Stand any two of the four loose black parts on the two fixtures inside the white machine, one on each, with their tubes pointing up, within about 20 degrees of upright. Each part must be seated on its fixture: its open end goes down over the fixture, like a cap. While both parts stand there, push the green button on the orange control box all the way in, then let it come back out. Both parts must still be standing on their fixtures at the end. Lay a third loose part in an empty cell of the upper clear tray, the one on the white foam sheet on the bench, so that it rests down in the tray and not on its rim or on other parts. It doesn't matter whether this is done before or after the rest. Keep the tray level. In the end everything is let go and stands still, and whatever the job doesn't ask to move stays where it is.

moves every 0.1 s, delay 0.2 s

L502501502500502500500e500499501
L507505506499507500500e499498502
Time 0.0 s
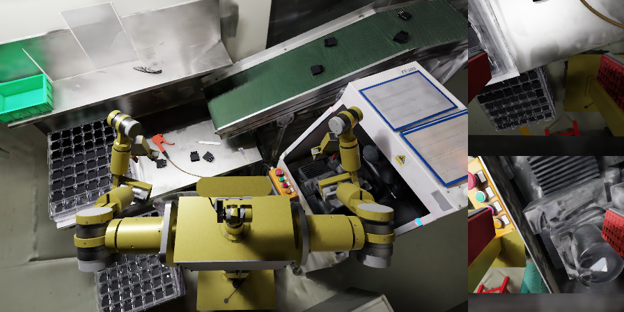C562 R608774388499600501600501500084e619745343 L394775387501600502600499500084e382746342

L517508515500513499500e499496504
L526512521500519499500e499493507
L532516524500523498500e500491509
L537520526500527498500e500490510
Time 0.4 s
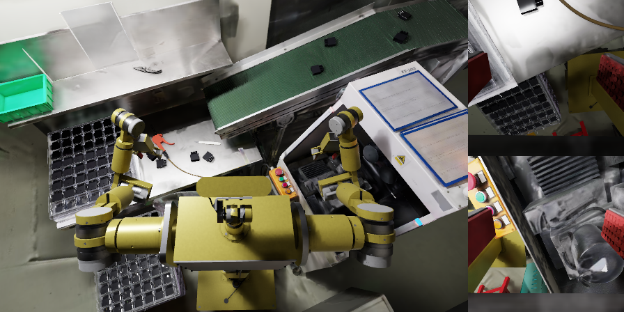C562 R608774388499600501600501500084e619745343 L400776393503600504599498485084e383744343

L541524526500529498500e500488512
L542528524500529497500e500487512
L541531522500529497500e501486512
L537534520501528498500e501486512
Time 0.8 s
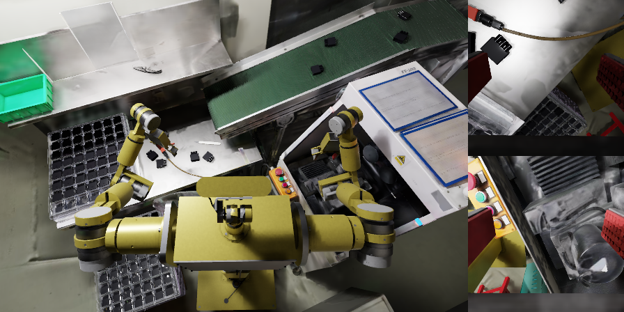C562 R608774388499600501600501500084e619745343 L419784405510599504583494445084e383740348

L532535518502526498500e501486511
L525536516502524499500e501486510
L517535515502522500500e501487510
L510532514503518500500e501488508
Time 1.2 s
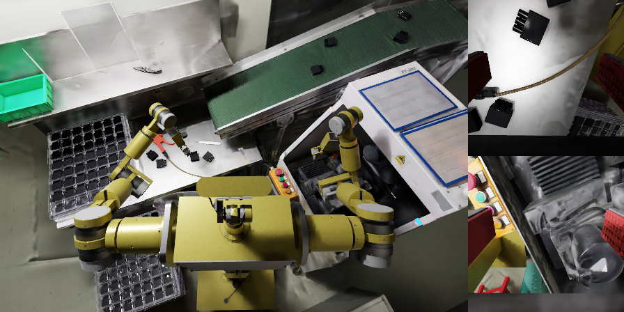C562 R608774388499600501600501500084e619745343 L436797416516599503552494415084e384734353

L505528512503514500500e500490506
L500524510502512501500e500492505
L498518508502508501500e501494504
L496512503501504501500e499497502
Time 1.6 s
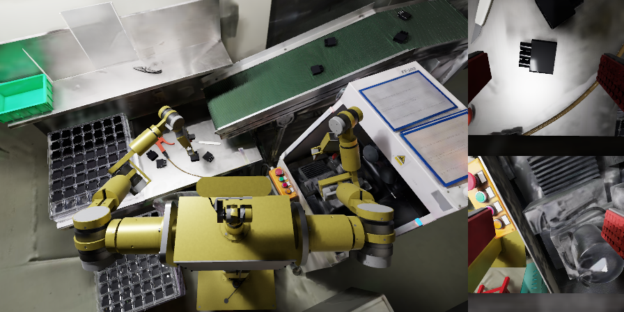C562 R608774388499600501600501500084e619745343 L442809423518598505528499404084e385729356

L495507498e499499500
L495505497
L496504497
L496504497
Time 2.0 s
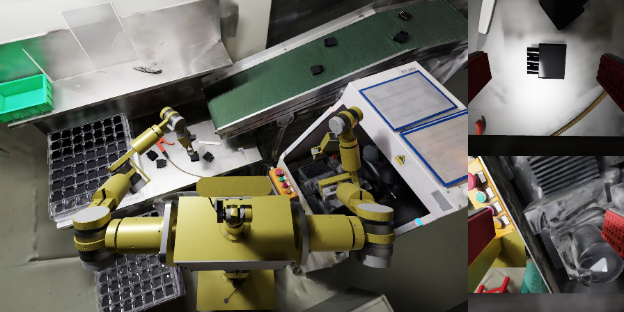C562 R608774388499600501600501500084e619745343 L443812425518598506521502402084e385728357

L496504497
L496504497
L497502498
L498501499
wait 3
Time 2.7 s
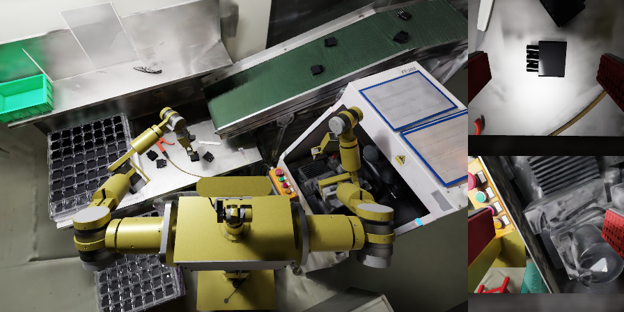C562 R608774388499600501600501500084e619745343 L442812425518598505522501402084e385728357

hold
L500513500e504503499
L500541500499501499500e510511496
L497561497499502500500e515516493
L498551494e513514494
L499523496e505506497
L500505498
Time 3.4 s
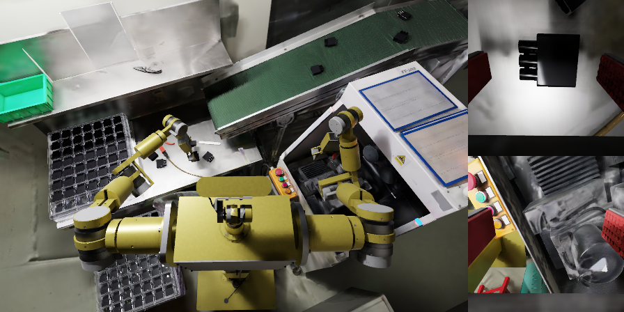C562 R608774388499600501600501500084e619745343 L441830425518598504520501402084e388732355

hold
hold
hold
hold
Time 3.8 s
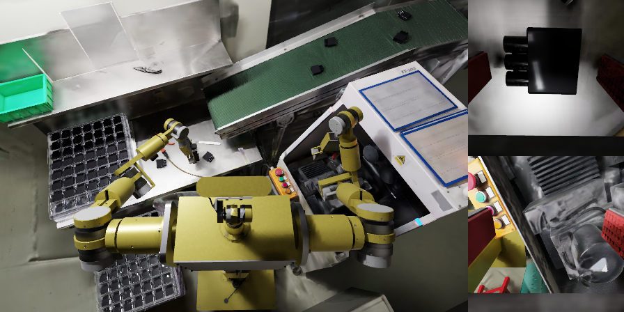C562 R608774388499600501600501500084e619745343 L441833424518598504520501402084e389733355

L499500500500500500460
L499500501500500500460
L500500501500500500460
L500500500500500500460
L501501498500500500460
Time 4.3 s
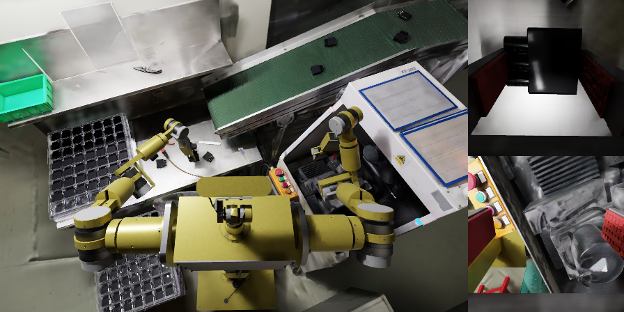C562 R608774388499600501600501500084e619745343 L441833424518598504520501402054e389733355

L500499499500500500460
L499499500500500500460
hold
L500496500
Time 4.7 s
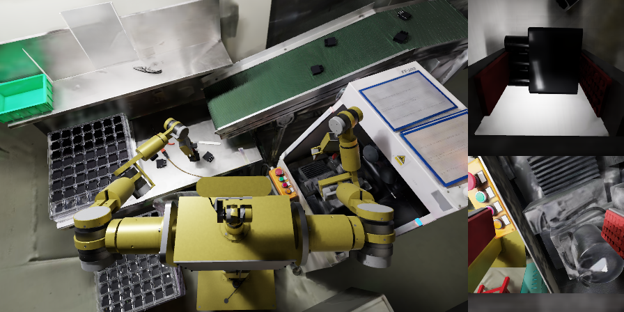C562 R608774388499600501600501500084e619745343 L441832424518598505520501402053e389733355

L500492501
L500478501
L500466501
L500463502e493495502
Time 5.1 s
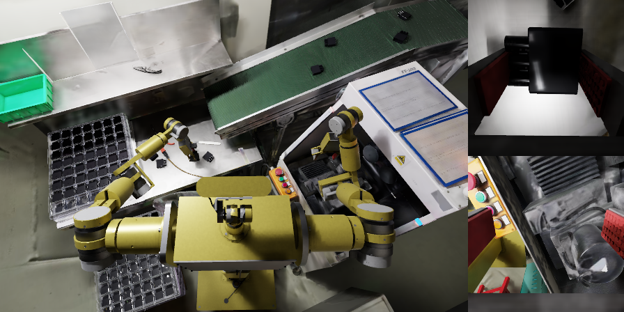C562 R608774388499600501600501500084e619745343 L441829423518598504520500402053e388733355

L499464501e495495502
L500464501
L500465502
L500480502
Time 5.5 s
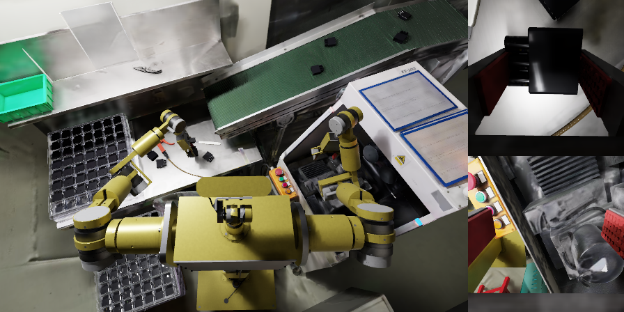C562 R608774388499600501600501500084e619745343 L441815423517598504520500402053e385730356

L500494502
hold
hold
L509502495499499497490e499504498
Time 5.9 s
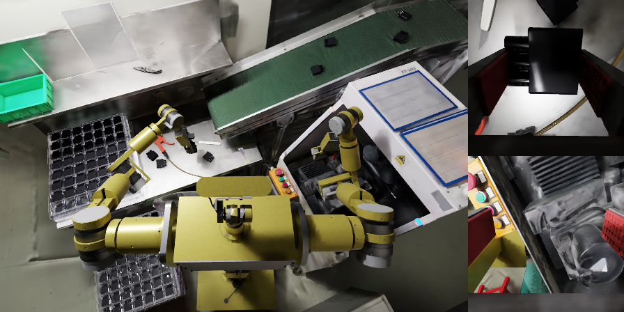C562 R608774388499600501600501500084e619745343 L441807424518598505519501402053e384728357

L532506480496497489490e498513492
L560508462491494479490e497525484
L581502446486491470490e496535475
L592486437482487464490e494541466
L591467436478484461490e494543459
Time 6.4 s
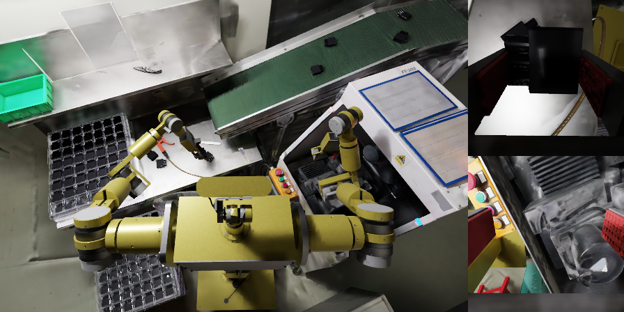C562 R608774388499600501600501500084e619745343 L460809412540592497525486404053e383735351

L580447441475483461490e494543453
L561432452474482462490e494539449
L540424466473482464490e493534447
L520427478474484468490e494527450
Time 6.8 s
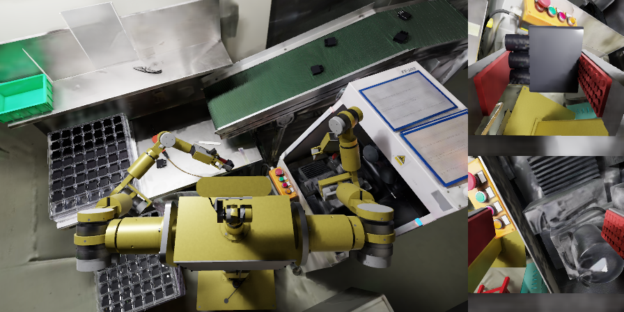C562 R608774388499600501600501500084e619745343 L496790388585551488525441423053e381752335

L505436488478487474490e496521456
L497453494483490481490e497514466
L496473498490494489490e497508479
L498491498496498496490e499503492
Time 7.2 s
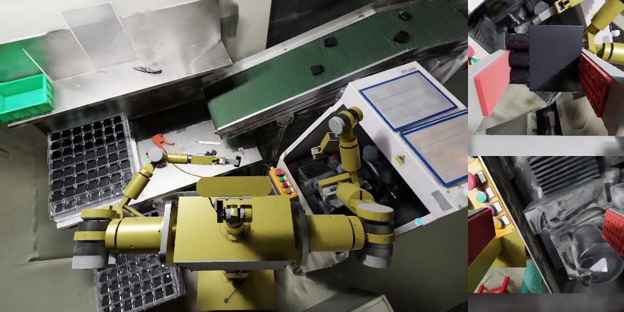C562 R608774388499600501600501500084e619745343 L504761379600507499505412453053e379763316

L499499500
hold
hold
hold
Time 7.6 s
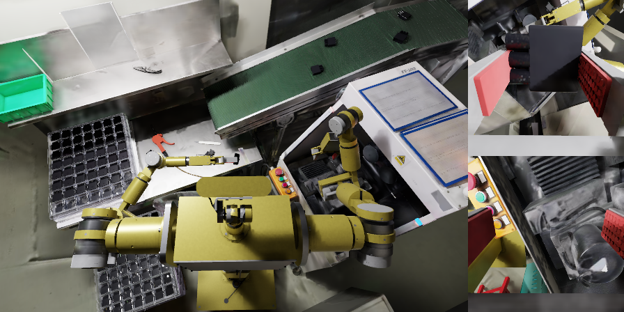C562 R608774388499600501600501500084e619745343 L503756379600500502501409459053e378764311

R489503503501500504500e500502499
R461510510502499513500e499505495
R429513513501500524500e498509491
R408507509499501531500e498512488
R404495503497503534500e497513486
R418485498496504530500e497512487
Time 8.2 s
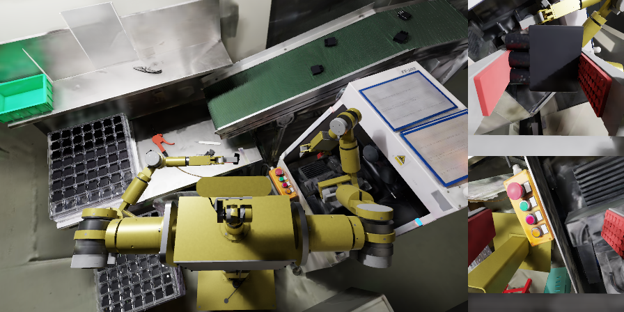C562 R586777392474596504596526500084e619748341 L503756379600500502501409459053e378764311

R450486496496503519500e499507491
R481494497498501508500e500503496
R497499500
hold
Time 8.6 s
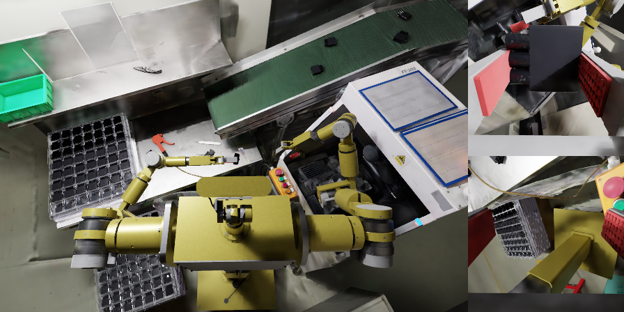C562 R557772392441581501581559494084e618751336 L503756379600500502501409459053e378764311

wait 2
R493502497498500502500e499502497
R474504488494502509500e496509490
R453505477487504518500e493517478
R437501469480506525500e490523469
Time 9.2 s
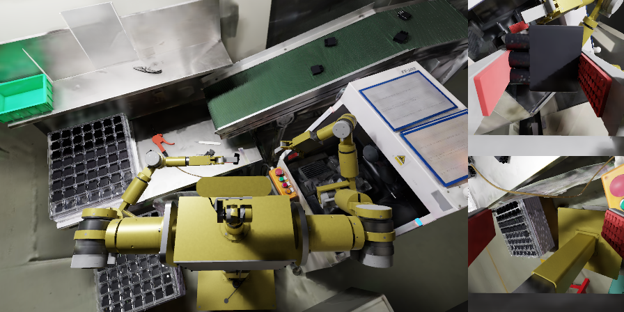C562 R554772391438578500578562492084e618753334 L503756379600500502501409459053e378764311

R431493466474509530500e488525461
R433484468469512533500e487526454
R443476477465515533500e486524450
R458473489464516532500e486520449
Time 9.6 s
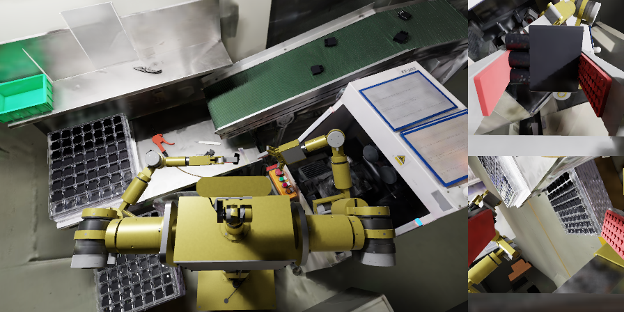C562 R527770379412545489546580461084e614762321 L503756379600500502501409459053e378764311

R473477500465516529500e488515452
R486484508468514524500e490510458
R496491510475511518500e491506467
R500497507485507511500e494503479
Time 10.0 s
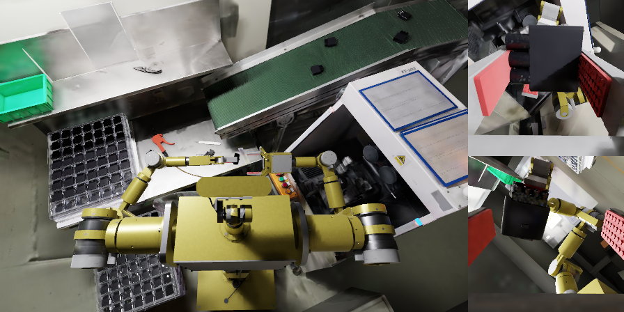C562 R511759376400498501498557418084e609769302 L503756379600500502501409459053e378764311

R500500502494503504500e498501491
hold
hold
hold
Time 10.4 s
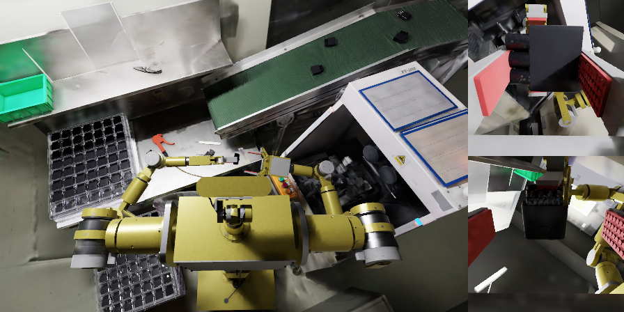C562 R510758378402485511484539410084e606771294 L503756379600500502501409459053e378764311

hold
R489497501e495500503
R468490502e484501506
R464487501e480501506
R481492500e489500504
R496498500
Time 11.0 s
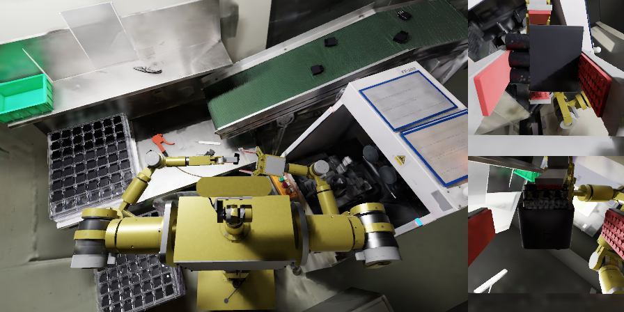C562 R503756379402486512483539409084e604771294 L503756379600500502501409459053e378764311

hold
hold
hold
R500500500500500500460
R500500500500500500460
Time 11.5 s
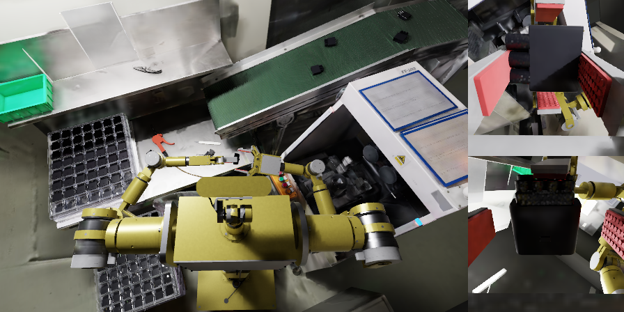C562 R499754379402485511483539409084e601771295 L503756379600500502501409459053e378764311

R500500500500500500460
R500500500500500500460
R500500500500500500460
R500500500500500500460
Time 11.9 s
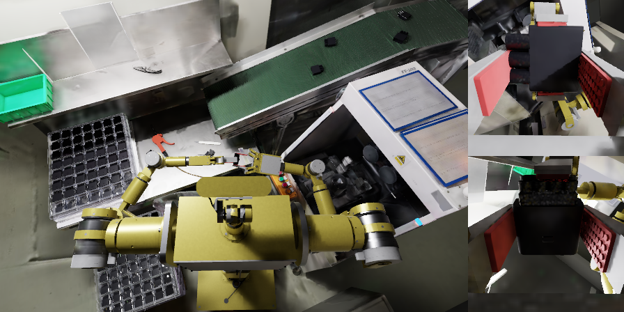C562 R500754379402485512483539409049e601771295 L503756379600500502501409459053e378764311

R500500500500500500460
hold
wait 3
L500500500500500500532
L500500500500500500532
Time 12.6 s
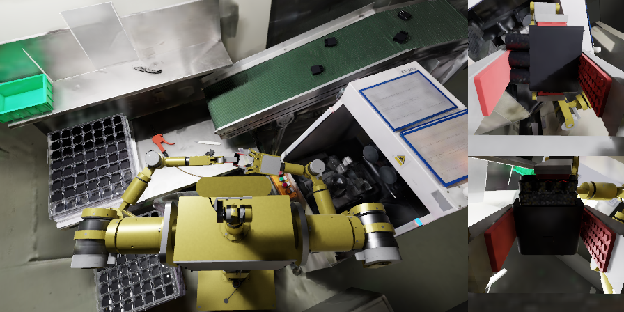C562 R500754379402485512483539409049e601771295 L503756379600500502501409459053e378764311

L500500500500500500529
L500500500500500500512
hold
hold
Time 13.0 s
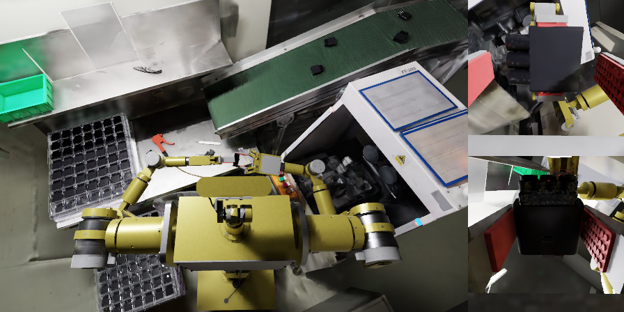C562 R500754379402485512483539409049e601771295 L503756379600500502501409459082e378764312

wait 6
L492501498507503506500e493494510
L470507500519509521500e478480529
L448511511527510533500e468468542
L451508520523505528500e473471534
